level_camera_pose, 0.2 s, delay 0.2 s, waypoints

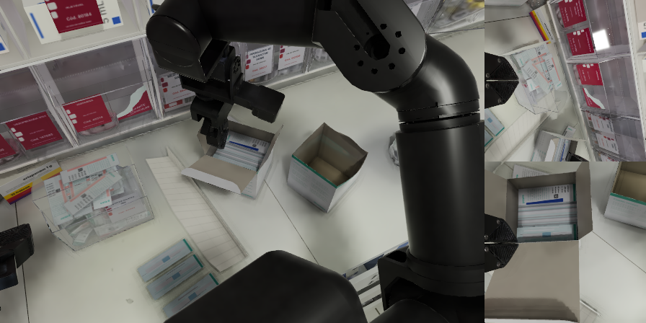R -42 596 506, 2 99 14, -41 14 -90, 0. L -294 460 218, -1 61 80, 100 0 1, 0. Camera 796, 1 79 61, 100 -1 0
R490649377502599514459514410000 L427615305499561580600500501000

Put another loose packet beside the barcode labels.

R494656386506599513463514408000 L427615305499561579600500501000
